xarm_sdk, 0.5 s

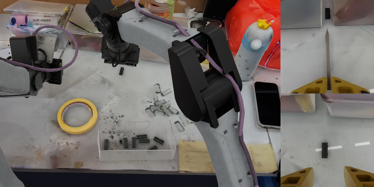R 444 30 78, 41 -3 -91, -12 -99 -2, 33. L 451 234 46, 77 -12 -62, -15 -99 -1, 3. Camera -119 -1 707, 58 -2 -82, -2 -100 2
right.set_servo_cartesian([443.8, 30.1, 78.5, -178.9, -24.1, -7.5])
right.set_gripper_position(299)
left.set_servo_cartesian([450.6, 234.4, 46.2, -179.4, -51.4, -9.3])
left.set_gripper_position(29)

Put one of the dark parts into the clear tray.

right.set_servo_cartesian([448.7, 39.1, 65.7, -180.8, -24.2, -8.1])
left.set_servo_cartesian([450.9, 231.6, 42.1, -180.5, -51.0, -9.2])
left.set_gripper_position(0)
